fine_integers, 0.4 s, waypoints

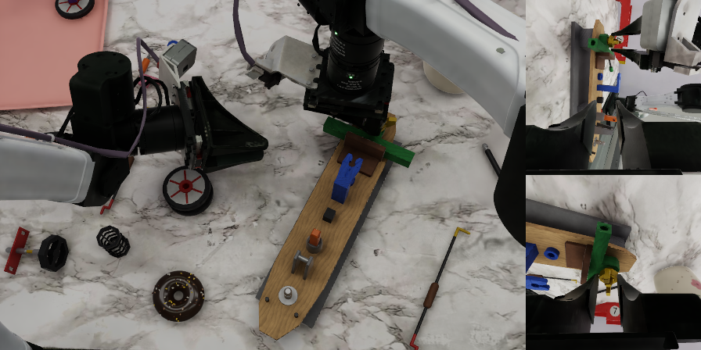R 361 -98 91, 0 1 -100, 99 -15 0, 26. L 311 53 110, 29 -93 -24, -2 -25 97, 25. Camera 1 -1 697, 41 6 -91, 4 -100 -5
36134,-9837,9067,-23829,-20430,-102,2574,31052,5276,11050,18079,1931,2802,2544

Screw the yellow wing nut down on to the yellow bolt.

36890,-10095,8837,-28844,-12165,75,1298,31035,5307,11088,18089,1922,2849,2457
